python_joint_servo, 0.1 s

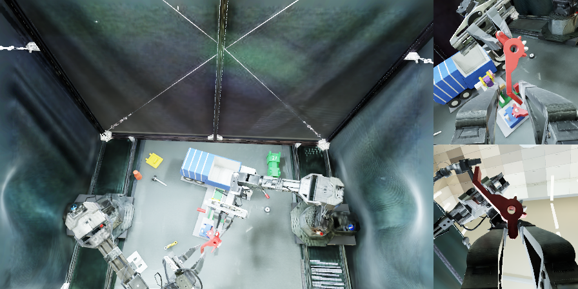R joints -17 12 14 -89 -88 -105, -98 -19 310, -95 32 -1, -31 -93 21, 11. L joints -47 17 -1 74 90 -90, -152 38 287, 72 -64 -26, -69 -66 -28, 23. Camera -218 11 1257, 44 -2 -90, 3 -100 3
right.servo_j([-0.300, 0.218, 0.239, -1.555, -1.535, -1.826])
right.gripper.move(0.011)
left.servo_j([-0.817, 0.295, -0.020, 1.285, 1.579, -1.563])
left.gripper.move(0.023)

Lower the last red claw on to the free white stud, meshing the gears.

right.servo_j([-0.300, 0.214, 0.239, -1.555, -1.535, -1.826])
right.gripper.move(0.000)
left.servo_j([-0.791, 0.299, 0.000, 1.296, 1.558, -1.564])
left.gripper.move(0.022)
